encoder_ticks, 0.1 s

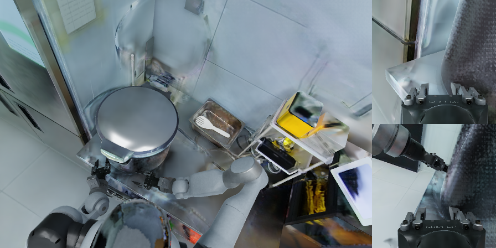R joints -152 -70 62 111 63 19 17, 328 110 61, 14 84 -52, 98 -4 20, 47. L joints 107 -69 -21 -127 -39 4 -47, 377 312 49, 82 34 -46, 47 -86 21, 46. Camera -5 -5 1189, 56 -6 -83, 20 -96 21
320,1252,2749,3312,2763,2263,2239,47,3268,1264,1807,606,1603,2099,1510,46

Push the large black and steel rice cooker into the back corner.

332,1259,2763,3298,2776,2264,2245,51,3248,1267,1815,597,1600,2105,1522,51
